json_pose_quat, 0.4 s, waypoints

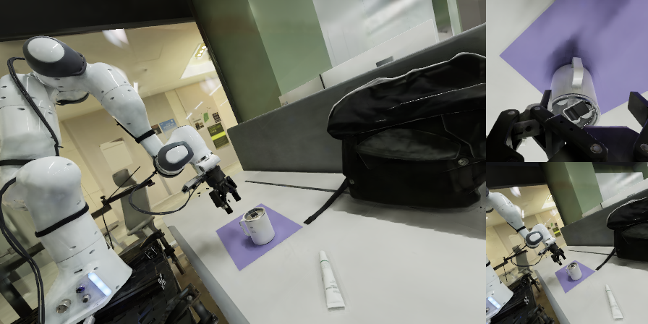R 441 -57 140, 12 -18 -98, 78 62 -2, 88. Camera 191 -698 419, 47 86 -19, 77 -51 -38
{"arm": {"position": [0.441, -0.057, 0.140], "rotation": [0.094, 0.431, 0.896, -0.057], "gripper": 0.088}}

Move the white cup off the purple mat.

{"arm": {"position": [0.427, -0.056, 0.137], "rotation": [0.112, 0.480, 0.868, -0.066]}}
